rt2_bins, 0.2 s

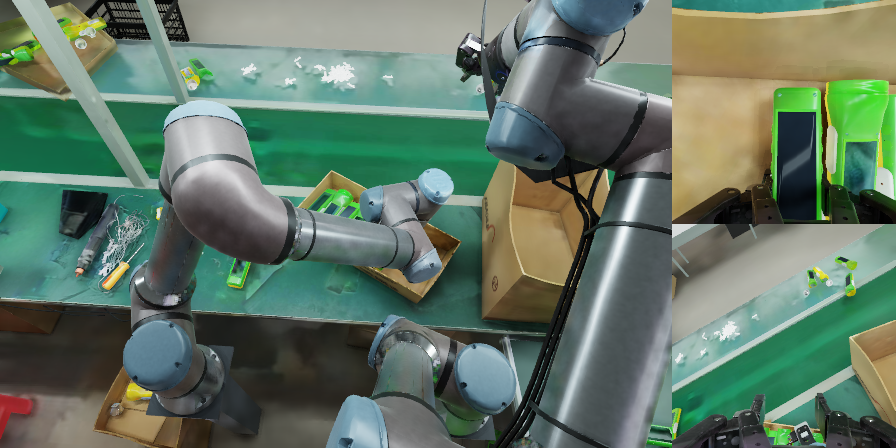R 397 -249 553, 65 1 -76, -38 -87 -33, 49. L 387 -164 35, 11 18 -98, 50 84 21, 40. Camera -176 -35 936, 57 3 -82, 7 -100 1

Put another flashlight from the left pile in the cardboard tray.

0 128 128 128 128 128 128 112 129 129 127 128 128 128 255
